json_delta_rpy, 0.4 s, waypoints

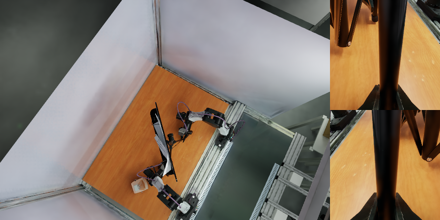R 268 -103 53, -19 92 -34, 97 12 -22, 12. L 265 88 44, -20 -92 -34, -97 13 23, 12. Camera 284 131 1734, 13 -21 -97, -86 -51 0

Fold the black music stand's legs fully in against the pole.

{"right": {"position": {"x": 21.4, "y": 34.2, "z": 37.9}, "rotation": {"roll": 9.9, "pitch": -5.7, "yaw": 2.4}, "grip": 0.00}, "left": {"position": {"x": 15.4, "y": -34.6, "z": 36.6}, "rotation": {"roll": -9.0, "pitch": -5.1, "yaw": -3.3}, "grip": 0.00}}
